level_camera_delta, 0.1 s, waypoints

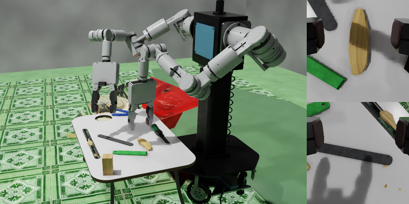R -284 729 1842, -5 92 -39, -92 11 38, 101. L -75 811 1824, -7 99 12, 87 0 48, 101. Camera 921, 0 34 94, 100 0 0

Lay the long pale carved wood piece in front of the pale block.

R500500500500500500499 L503500505500501499499
